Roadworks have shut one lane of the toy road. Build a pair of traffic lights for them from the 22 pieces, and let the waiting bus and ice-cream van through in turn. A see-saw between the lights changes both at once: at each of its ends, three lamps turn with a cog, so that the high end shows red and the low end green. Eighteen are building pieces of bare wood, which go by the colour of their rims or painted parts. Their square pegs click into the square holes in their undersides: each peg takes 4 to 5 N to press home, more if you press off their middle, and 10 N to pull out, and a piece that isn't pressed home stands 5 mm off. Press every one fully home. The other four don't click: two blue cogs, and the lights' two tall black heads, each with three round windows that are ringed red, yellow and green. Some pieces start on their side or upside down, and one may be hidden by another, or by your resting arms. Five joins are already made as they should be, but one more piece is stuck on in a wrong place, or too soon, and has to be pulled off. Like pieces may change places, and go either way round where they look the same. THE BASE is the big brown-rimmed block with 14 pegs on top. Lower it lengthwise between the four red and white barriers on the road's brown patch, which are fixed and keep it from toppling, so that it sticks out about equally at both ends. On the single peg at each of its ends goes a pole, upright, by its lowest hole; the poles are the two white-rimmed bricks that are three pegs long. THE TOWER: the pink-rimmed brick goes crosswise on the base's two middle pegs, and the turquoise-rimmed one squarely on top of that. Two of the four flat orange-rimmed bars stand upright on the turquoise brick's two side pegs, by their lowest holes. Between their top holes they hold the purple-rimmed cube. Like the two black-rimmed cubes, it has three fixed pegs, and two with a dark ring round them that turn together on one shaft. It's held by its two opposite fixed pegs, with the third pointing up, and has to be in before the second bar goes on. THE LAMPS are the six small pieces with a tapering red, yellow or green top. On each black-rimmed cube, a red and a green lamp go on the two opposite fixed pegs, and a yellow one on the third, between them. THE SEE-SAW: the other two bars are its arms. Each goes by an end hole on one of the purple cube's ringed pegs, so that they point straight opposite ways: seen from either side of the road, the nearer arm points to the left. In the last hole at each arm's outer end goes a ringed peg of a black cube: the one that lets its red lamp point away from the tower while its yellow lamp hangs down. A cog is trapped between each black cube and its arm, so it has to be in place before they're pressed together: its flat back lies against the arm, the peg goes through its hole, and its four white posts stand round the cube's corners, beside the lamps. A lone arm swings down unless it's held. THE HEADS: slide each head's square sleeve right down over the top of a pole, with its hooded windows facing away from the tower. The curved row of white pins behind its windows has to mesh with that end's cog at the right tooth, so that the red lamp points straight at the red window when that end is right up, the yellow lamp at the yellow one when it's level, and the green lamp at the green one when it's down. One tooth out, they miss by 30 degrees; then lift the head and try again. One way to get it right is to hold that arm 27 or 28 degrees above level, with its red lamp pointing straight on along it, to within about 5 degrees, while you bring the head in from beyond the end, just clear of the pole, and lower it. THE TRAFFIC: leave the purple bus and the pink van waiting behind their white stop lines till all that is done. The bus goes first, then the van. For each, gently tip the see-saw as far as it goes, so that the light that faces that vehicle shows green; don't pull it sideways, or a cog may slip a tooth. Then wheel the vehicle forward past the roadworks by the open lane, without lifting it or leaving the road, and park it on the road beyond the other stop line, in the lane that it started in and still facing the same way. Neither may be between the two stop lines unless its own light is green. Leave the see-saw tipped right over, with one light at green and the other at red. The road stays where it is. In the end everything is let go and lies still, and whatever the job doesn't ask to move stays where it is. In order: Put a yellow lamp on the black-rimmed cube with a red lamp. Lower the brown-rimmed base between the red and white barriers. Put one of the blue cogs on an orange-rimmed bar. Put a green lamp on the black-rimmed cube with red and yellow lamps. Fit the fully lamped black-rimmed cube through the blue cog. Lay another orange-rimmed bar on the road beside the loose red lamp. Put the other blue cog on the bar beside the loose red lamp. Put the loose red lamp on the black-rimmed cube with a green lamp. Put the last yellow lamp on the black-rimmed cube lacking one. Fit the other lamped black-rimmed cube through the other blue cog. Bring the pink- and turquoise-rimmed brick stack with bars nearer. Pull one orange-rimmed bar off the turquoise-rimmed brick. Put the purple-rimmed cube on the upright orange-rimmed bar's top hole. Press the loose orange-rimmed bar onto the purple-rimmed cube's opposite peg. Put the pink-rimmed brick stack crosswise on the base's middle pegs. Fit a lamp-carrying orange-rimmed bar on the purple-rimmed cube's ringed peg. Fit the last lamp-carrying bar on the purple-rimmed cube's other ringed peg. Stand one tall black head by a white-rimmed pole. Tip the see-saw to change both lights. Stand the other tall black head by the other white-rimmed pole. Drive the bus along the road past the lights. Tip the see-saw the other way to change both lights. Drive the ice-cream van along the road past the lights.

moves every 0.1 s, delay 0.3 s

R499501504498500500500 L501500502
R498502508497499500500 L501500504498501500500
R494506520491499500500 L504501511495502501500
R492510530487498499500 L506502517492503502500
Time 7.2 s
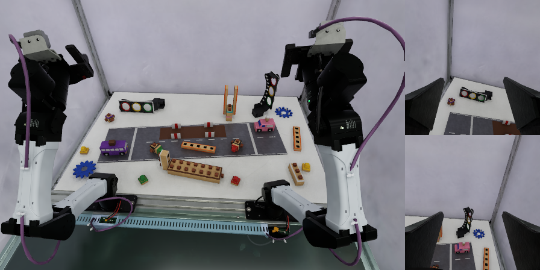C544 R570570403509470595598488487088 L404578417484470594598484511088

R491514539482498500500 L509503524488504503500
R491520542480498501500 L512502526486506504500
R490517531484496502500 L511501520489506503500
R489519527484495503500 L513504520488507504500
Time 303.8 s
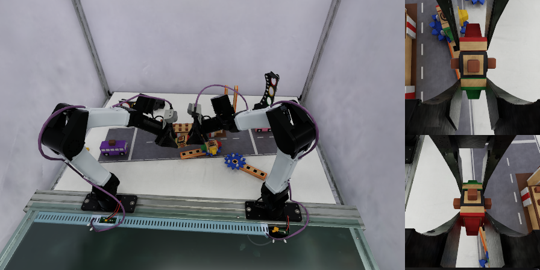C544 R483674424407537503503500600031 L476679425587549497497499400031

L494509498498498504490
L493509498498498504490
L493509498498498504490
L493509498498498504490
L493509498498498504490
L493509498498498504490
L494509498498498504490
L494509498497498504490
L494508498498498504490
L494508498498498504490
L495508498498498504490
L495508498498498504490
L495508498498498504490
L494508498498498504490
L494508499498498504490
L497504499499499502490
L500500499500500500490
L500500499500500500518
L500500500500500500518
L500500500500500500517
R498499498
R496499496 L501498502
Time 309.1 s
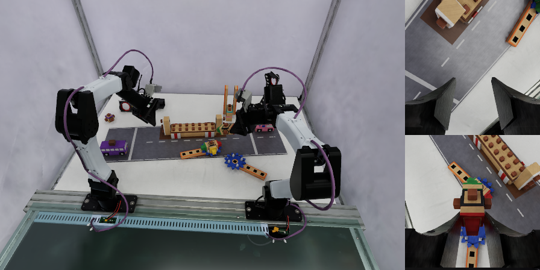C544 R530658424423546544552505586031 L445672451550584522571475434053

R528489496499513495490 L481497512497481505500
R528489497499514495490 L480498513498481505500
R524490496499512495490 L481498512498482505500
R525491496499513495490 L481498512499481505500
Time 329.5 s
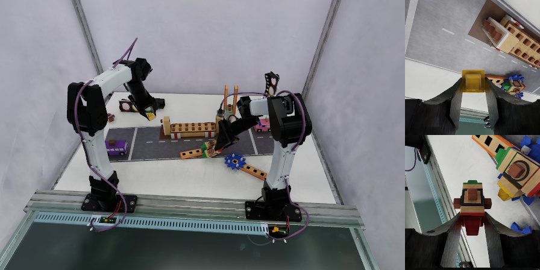C544 R513684421417555491542572555031 L445669457508597524583481553030

R495487499498499506490 L558486480493519483490
R495487499498499506490 L559485480493519483490
R495487499498499506490 L557486480493518483490
R495487499498499505490 L558487478492519483490
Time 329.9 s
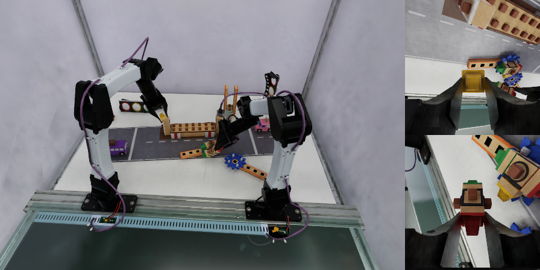C544 R513684421417555491542572555031 L457668454518597518587476543030

R495487499497499505490 L559488476492519483490
R495487499497499505490 L558489476492519483490
R495487499497499505490 L558493475492519483490
R495487499498499505490 L557496476491518483490
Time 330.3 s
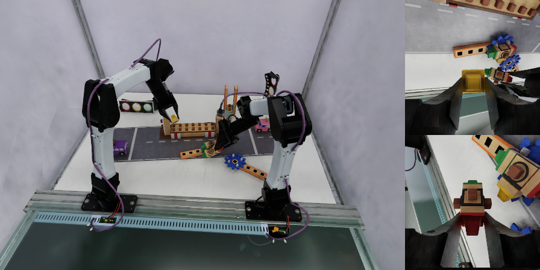C544 R513684421417555491542572555031 L470668450529595509590470532030

R495487499498499505490 L556497478492517483490
R496488499497499505490 L555503482493516483490
R496490498497499504490 L552505485494514484490
R496490498497499504490 L545503489496512485490
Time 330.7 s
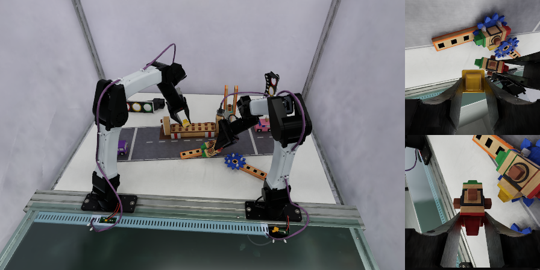C544 R513684421417555491542572555031 L485671444538592495591464520030

R497491498497499504490 L539502490497509486490
R497491498497499504490 L533499489498507487490
R497491498497499504490 L529496488499506488490
R497492498497499503490 L525498483497505490490
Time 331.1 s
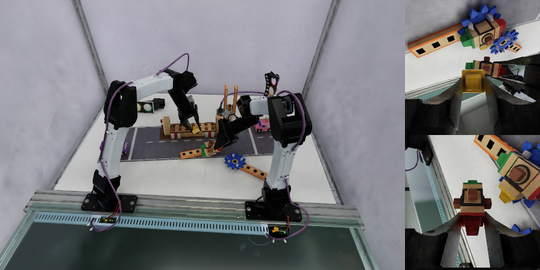C544 R513683421416554491541573555031 L494677441541590486591460514031

R497492498497499503490 L521499480496505491490
R498493498498499503490 L519497480496504492490
R498494497498499502490 L518493481496503492490
R498495498 L518489482497502492490
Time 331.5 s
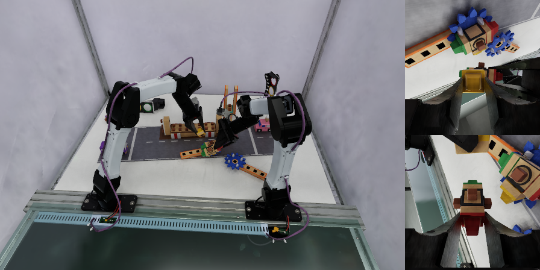C544 R513683421416553491540573555031 L499679440545588487589456510031

R498495498 L517487482497502491490
R498495498 L517486481497502491490
R498495498 L515482484498502491490
R498495498 L515478486498503491490
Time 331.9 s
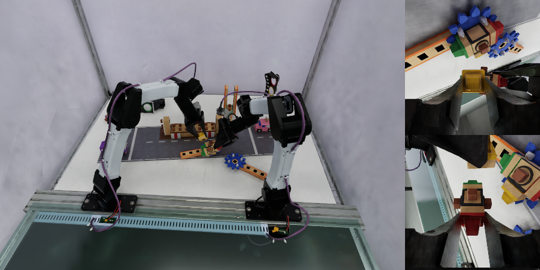C544 R512682421415553491540574554031 L501683438544588485590457510031

R499495498 L514475488499503490490
R499495498 L513475489499503491490
R498495498 L513475489499503491490
R498495499 L513475488498503491490
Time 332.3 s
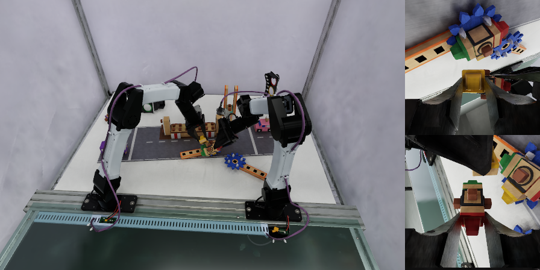C544 R512682421415553490540574554031 L502686436544588484590457510031

R498495499 L513475488498503491490
R498495499 L513475488498503491490
R498495499 L513475488498503491490
R499496499 L513475488498503491490
R499496499 L512477489498502492490
R499498498 L509481492499502493490
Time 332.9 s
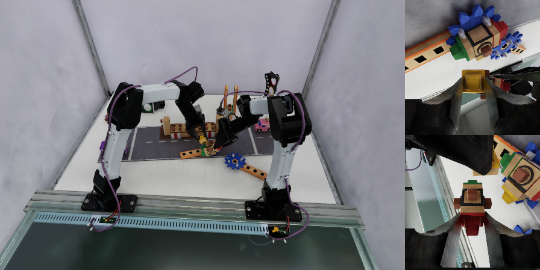C544 R512682421415553490540574554031 L502686436544588484590457510031

R500499498 L506488496499501495490
L504494499499500497490
L503497500
L503497500
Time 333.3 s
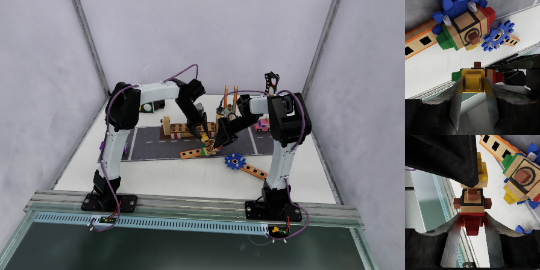C544 R512681421415552490539575554031 L504681433549586483587452508031

L503497500
L503497500
L503497500
L503498500
L502498501
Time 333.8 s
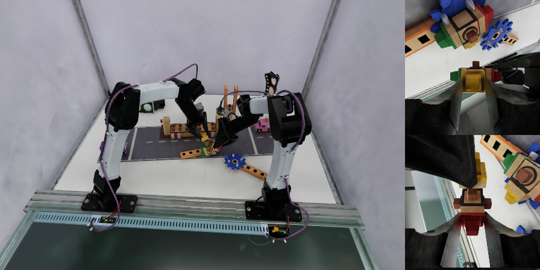C544 R512681421415551489539575553031 L504681433549585483587452509031

L502499501
hold
L501499502
hold
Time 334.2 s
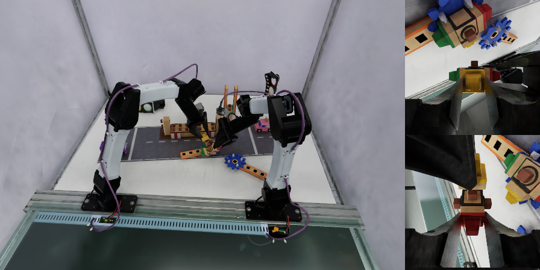C544 R512681421415551489538575553031 L505680432550585482587451509031

hold
R499499502 L500500501
R498498503499501500490 L500500500
R497498504
R496498503498502500490
R495498503497502500490
R495498504497503500490
R495498504498502500490
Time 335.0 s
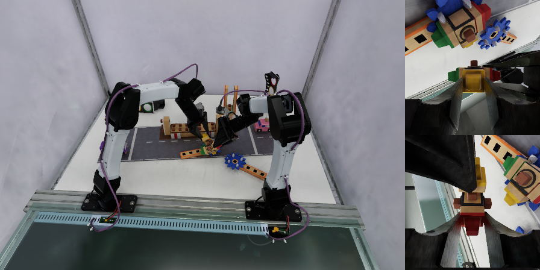C544 R512681422415551489538575554031 L505680432550584482586450509031

R496498504
R497499503 L499501499
R497499502 L499502499
R498500502 L499503499
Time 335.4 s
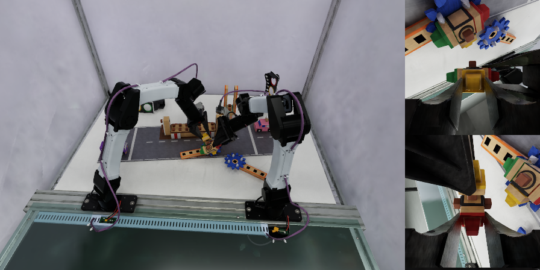C544 R511680422415551489539576552031 L505680433551584483586450509031

R498500502 L499503499
R498500502 L499503499
R498500502 L499503499
R498500502 L499503499
R498500502 L499502498
R498500501 L499502499
hold
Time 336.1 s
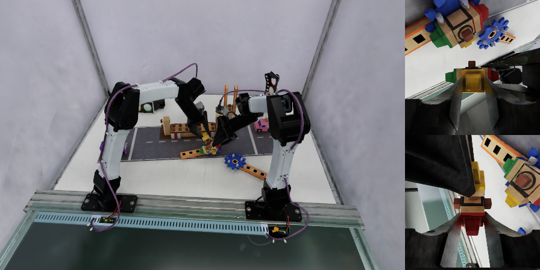C544 R511680422415551489539576551031 L505679433551584483586450509031

hold
hold
hold
R501499500
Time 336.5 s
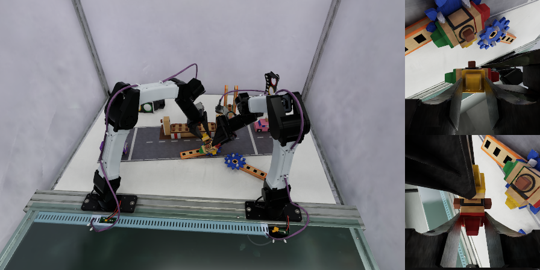C544 R510680423414551490539576551031 L505680432551584482586450509031

R501498500500501501490
R501498501
R500498502
R500497503501500501490
R500497505
R500497505
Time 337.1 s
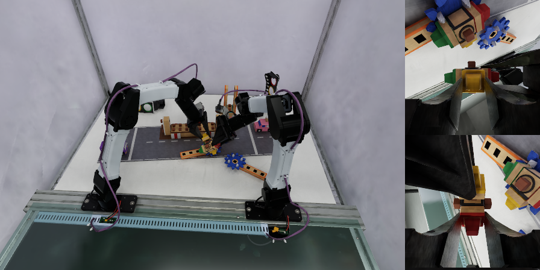C544 R510680423414550490539577551031 L505680432551584482586450509031

R500498503
R500497503
R500497502
R500497503
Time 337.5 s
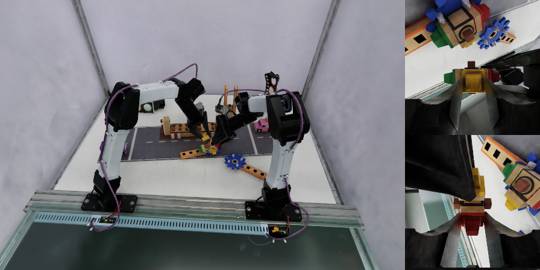C544 R510680424414550490539577551031 L505680433551584483586450509031

R500497503
R500497503
R500497502
R500497503
R500497502
R500497502
R500497502
R500497502
R500497502
R500497502
R500497502
R500498502
R500498503
R500498503
R500498503
R500499503
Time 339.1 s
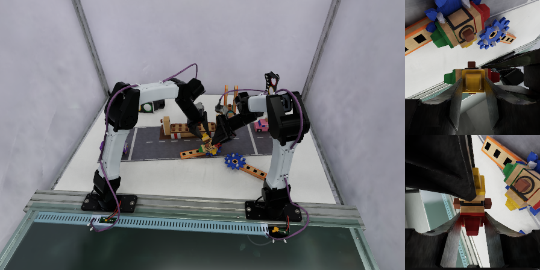C544 R510679423414550490539577550031 L505680433551584483586450509031

R500499503
R500499503
R501500504503500500490 L497502498498500502490
R503501505504501499490 L495503496498500503490
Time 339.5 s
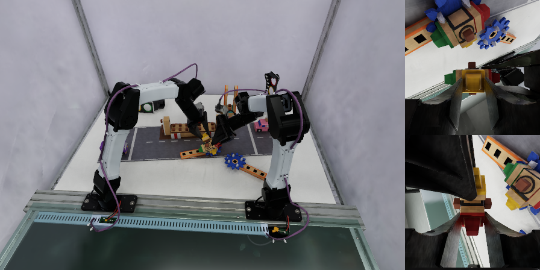C544 R510679423414550490539577550031 L505680433551584483586450509031

R504502506504501499490 L493503495497500504490
R505503505503501498490 L493504495498501504490
R506504504503501497490 L492504495498501504490
R507505505503502497490 L491505495497501505490
R507506505503502496490 L490505494497501505490
R508506506503502496490 L488506493497501506490
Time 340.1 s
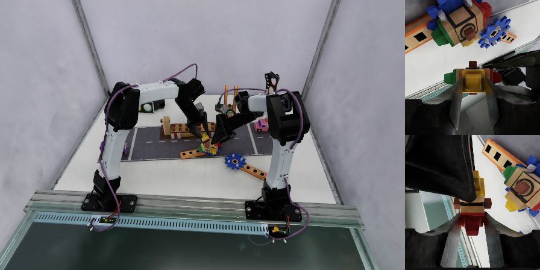C544 R510679424414550490539577551031 L505680432550584482586451510031

R508506506503502496490 L488506493497501506490
R508506506503502496490 L489506493497501506490
R506505504503501497490 L491505495497501505490
R505504503502501497490 L494504497498501503490
R504503502 L495503498499500503490
R503502501501500499490 L498502499500500501490
R501501500 L500501501
R500501499501500500490 L502500503501500500490
L502500503
L502500503
L501500502
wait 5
L501500502
L501500502
hold
R501501498
R501501498
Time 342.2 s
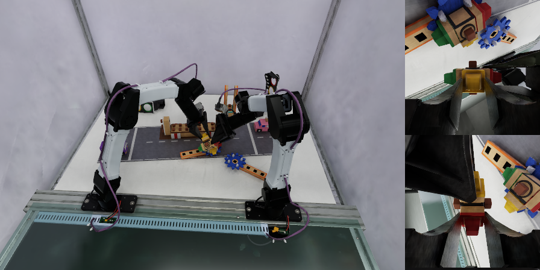C544 R510679425414550491538576553031 L505680432550585482586451510031

R501501498
R500501498
R500501498
R501501498
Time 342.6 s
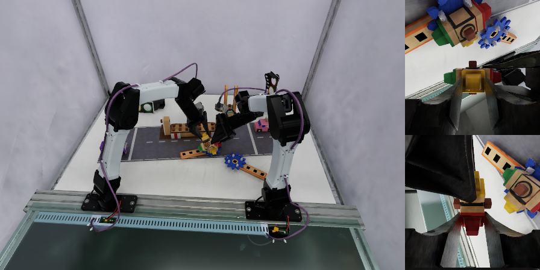C544 R510679425414550491538576553031 L505679432550585482587451510031

R501501498
R501501498
R501501498
R501501498
R500501498
R500501498
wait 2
R498494507503500501490 L500501490496502500490
R496488516508500504490 L500502480493503501490
R494482524512500506490 L500504471489504502490
R493478530515500507490 L499504465487505503490
R492476533517500508490 L499505462485506504490
R491473536519500509490 L499505459484506504490
R490471540520500510490 L499505456483507504490
R490469542522499510490 L498505453482507505490
R489468544524499511490 L498505451481507505490
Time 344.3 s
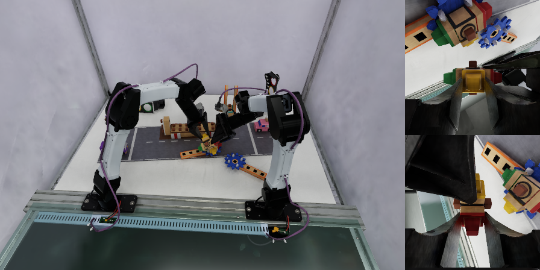C544 R509679425413549492538575554031 L505680432550585481587451510031

R489467546525499511490 L498505449481507505490
R489466548527499512490 L498506447480508506490
R489466548527499512490 L498506447480508506490
R488464550529499513490 L498506445479508506490
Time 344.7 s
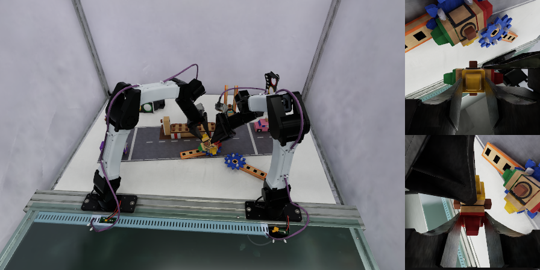C544 R509678425413549492538576552031 L505680432550584480587451510031

R488463551530498513490 L498506443478508506490
R488463551530498513490 L498506443478508506490
R488463551530498513490 L498506443478508506490
R488463551530498513490 L497506443478508506490
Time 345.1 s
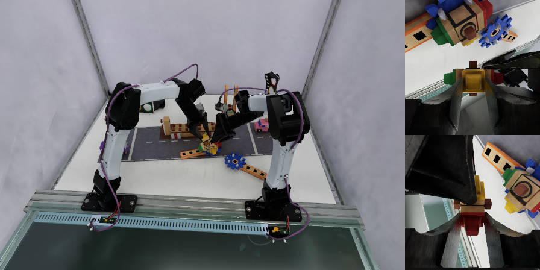C544 R509678425413549492539577551031 L505680432550584480587451510031

R488463551530498513490 L498506443478508506490
R488463551530498513490 L498506443478508506490
R488463551530498513490 L497506443478508506490
R488463551530498513490 L497506443478508506490
R488463551531498513490 L498506443478508506490
R490468543526499511490 L498504455483507505490
R492474535521499509490 L498503467487505504490
R494479527516499507490 L499502479492503502490
R495484520512499506490 L499500489496501501490
R495484520512499506490 L499500489496501501490
R497488515509499504490 L500499497499500500490
R498491510506499503490 L500499504502499500490
R498494506504499502490 L500498508503499499490
R499495505503499502490 L499498510504498499490
R500497502501500501490 L500498510504498499490
R500499499499500500490 L500498510504498499490
R501500497498500500490 L500498509504499499490
R501502495497500499490 L500498509504499499490
R502504492495500499490 L500498509504498499490
R502505490494500498490 L500498509504498499490
R502505490494500498490 L500498509504498499490
R502505490494500498490 L500498509504499499490
R503505490494500498490 L500498509504499499490
R503505490494500498490 L500498508504499499490
R503505491494500498490 L500497508504499499490
R502504491495500498490 L500497508504498499490
R502504491494500498490 L500497508504498499490
R502505491494500498490 L500497508504499499490
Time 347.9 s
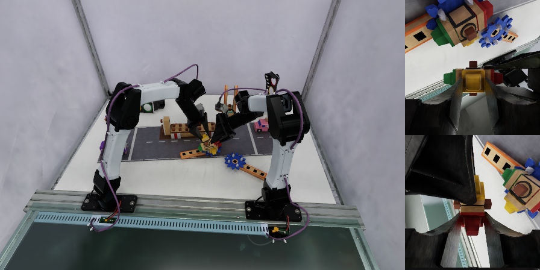C544 R509678425413549492539577551031 L505680432550584480587451510031

R503505491495500498490 L500497508504499499490
R502504491495500498490 L500497508504499499490
R502504491495500498490 L500497508504498499490
R502504491495500498490 L500497508504498499490
R503504492495500498490 L500497509504498499490
R503504492495500498490 L500497508504499499490
R503504492495500498490 L500497508504499499490
R502504491494500498490 L500497508504499499490
R502504491494500498490 L500497508504498499490
R502504491494500498490 L500497508504498499490
R502504492495500498490 L500497508504498499490
R502504492495500498490 L500497508504499499490
R502504492495500498490 L500497508504499499490
R503504492495500498490 L500497508504499499490
R503504492495500498490 L500497508504499499490
R503504492495500498490 L500497508504499499490
R502504492495500498490 L500497508504499499490
R502504492495500498490 L501497508504498499490
R501502496497500499490 L500498504502499500490
R500500500500500501490 L500500499499500500490
R500500500500500501518
R500500500500500501518
R499500499499500500517
R498498503 L498500496
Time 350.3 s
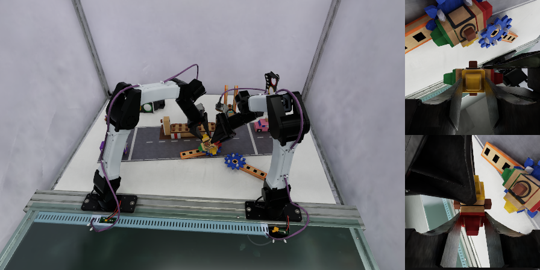C544 R510678425413549492539577551031 L505680432550584480587451509031

R497497507504500501500 L497500494497501502490
R498497508504500502500 L496500494497501502490
R498497508505500502500 L496500494497501502490
R500495509505500502500 L497500493497500502490
